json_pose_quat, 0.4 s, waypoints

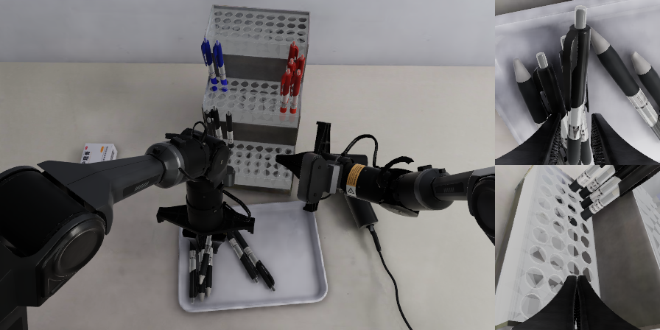R 423 -36 75, 45 80 -38, 74 -11 66, 0. L 264 99 33, -25 3 -97, -9 -100 0, 22. Camera 12 5 718, 52 4 -85, 4 -100 -2
{"right": {"position": [0.423, -0.036, 0.075], "rotation": [0.072, -0.500, -0.665, -0.550], "gripper": 0.000}, "left": {"position": [0.264, 0.099, 0.033], "rotation": [0.008, -0.991, 0.044, 0.125], "gripper": 0.022}}

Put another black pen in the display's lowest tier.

{"right": {"position": [0.419, -0.038, 0.065], "rotation": [0.076, -0.507, -0.669, -0.538]}, "left": {"position": [0.264, 0.100, 0.030], "rotation": [0.006, -0.992, 0.047, 0.121], "gripper": 0.023}}
